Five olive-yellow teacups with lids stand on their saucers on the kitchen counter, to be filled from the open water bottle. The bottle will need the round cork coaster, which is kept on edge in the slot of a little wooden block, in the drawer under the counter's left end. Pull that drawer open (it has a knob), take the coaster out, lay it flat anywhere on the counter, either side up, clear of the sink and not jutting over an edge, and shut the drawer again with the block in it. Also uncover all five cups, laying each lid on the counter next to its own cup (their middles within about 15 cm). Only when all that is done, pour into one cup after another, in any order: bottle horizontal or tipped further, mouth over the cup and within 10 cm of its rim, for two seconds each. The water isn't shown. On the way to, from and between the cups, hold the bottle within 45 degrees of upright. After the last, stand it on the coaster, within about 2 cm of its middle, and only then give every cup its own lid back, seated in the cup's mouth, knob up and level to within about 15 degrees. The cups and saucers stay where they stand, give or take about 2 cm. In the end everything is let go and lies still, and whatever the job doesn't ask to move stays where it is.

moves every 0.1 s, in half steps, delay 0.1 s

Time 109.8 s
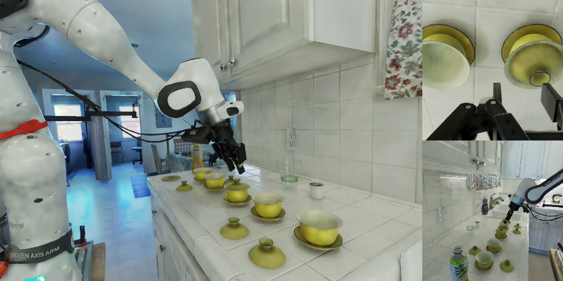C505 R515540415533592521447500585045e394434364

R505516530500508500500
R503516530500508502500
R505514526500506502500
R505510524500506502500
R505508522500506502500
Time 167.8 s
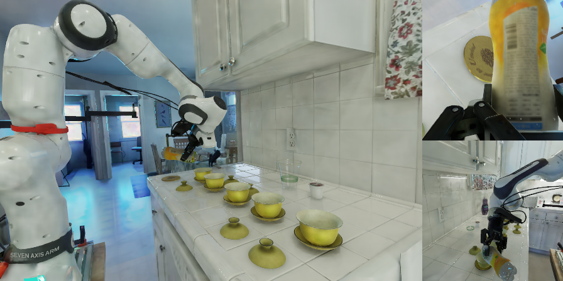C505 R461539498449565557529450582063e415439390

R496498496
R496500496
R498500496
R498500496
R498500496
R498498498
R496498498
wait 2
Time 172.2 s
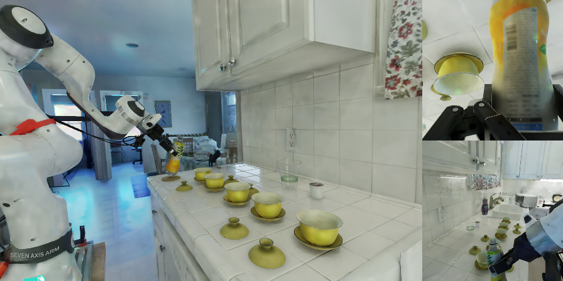C505 R449536506566572520482489598063e361443396

R462474550485510445490
R474476545490508454490
R492488538492506468490
R504500532497502482490
R505494526497500486490
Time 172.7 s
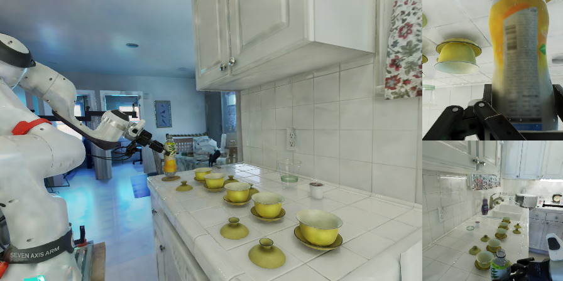C505 R444537509581557512486499599063e344455403

R500500500500500500490
R500500500
hold
R496494506
R493490514
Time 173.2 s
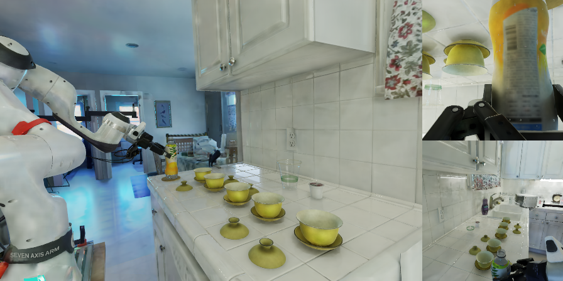C505 R445540506582557509488500599063e343456403

R491486518
R491486518
R491486518
R491488518
R491490514
R492492510
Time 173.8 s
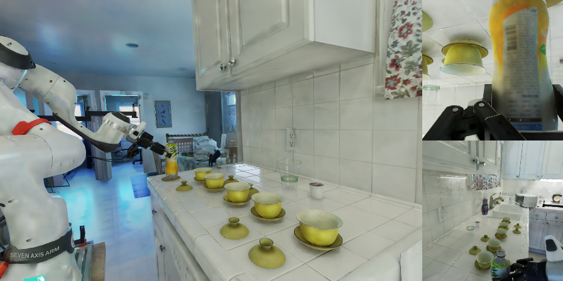C505 R445539508581557511487498599063e343456403

R494494506
R496496502
hold
hold
hold
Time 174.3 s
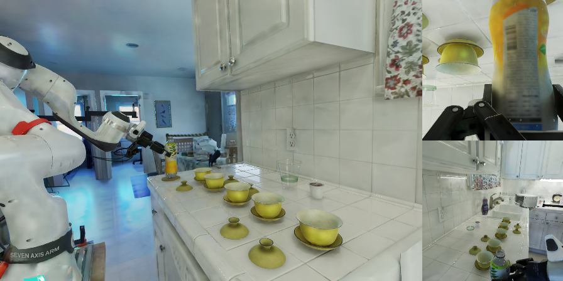C505 R444538509581557512486499599063e343456403

hold
R498500496e500500500
R494500496496500498490e516486495
R490500496494500498490e538468492
R486496499492498498490e565448487
R480494505496496500490e597428479
R477492513500494506490e627412476
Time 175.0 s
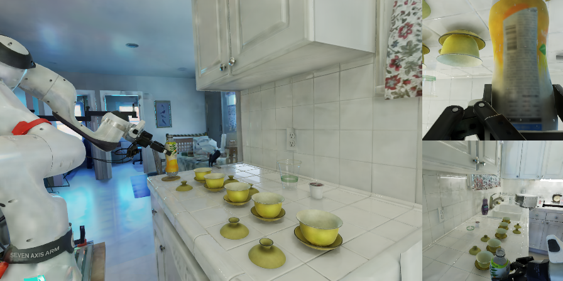C505 R444536509585552512484504599063e346454402

R483490521504492510490e651408475
R495486528507492512490e663412480
R503484530509494514490e659422484
R507488528511496516490e640438489
R505496522511498516490e612454493
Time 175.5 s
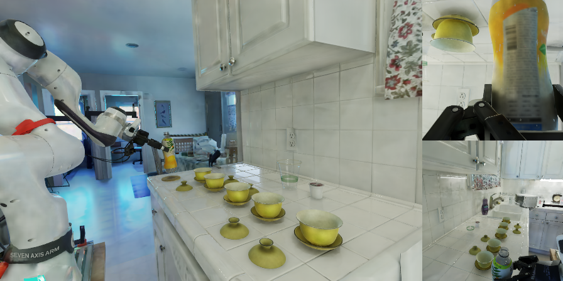C505 R442531511586549517478505597063e357445399

R505500516509500514490
R505502512507502512490
R505502512506502510490
R505500512506502508490
R507500512506502508490
